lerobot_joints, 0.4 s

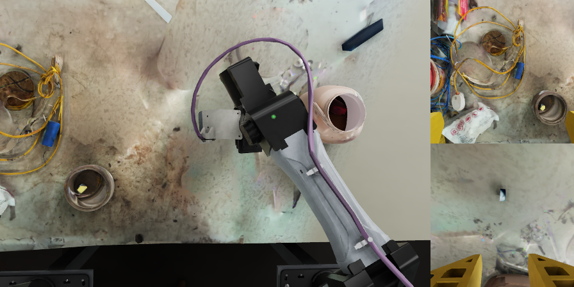R joints 29 117 100 -71 0 -65, 351 -117 101, 3 1 -100, 100 7 3, 32. L joints 12 78 98 -82 7 11, 282 347 308, 48 -2 -88, -3 -100 1, 93. Camera 299 6 860, 2 -8 -100, 0 -100 8
{"right_j1.pos": 28.6, "right_j2.pos": 117.5, "right_j3.pos": 100.2, "right_j4.pos": -71.0, "right_j5.pos": 0.2, "right_j6.pos": -64.9, "right_grip.pos": 34, "left_j1.pos": 12.0, "left_j2.pos": 77.7, "left_j3.pos": 97.8, "left_j4.pos": -82.2, "left_j5.pos": 7.1, "left_j6.pos": 11.4, "left_grip.pos": 100}

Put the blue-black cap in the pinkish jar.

{"right_j1.pos": 31.6, "right_j2.pos": 124.0, "right_j3.pos": 101.8, "right_j4.pos": -68.5, "right_j5.pos": -0.1, "right_j6.pos": -61.4, "right_grip.pos": 34, "left_j1.pos": 12.0, "left_j2.pos": 77.7, "left_j3.pos": 97.8, "left_j4.pos": -82.2, "left_j5.pos": 7.1, "left_j6.pos": 11.4, "left_grip.pos": 100}
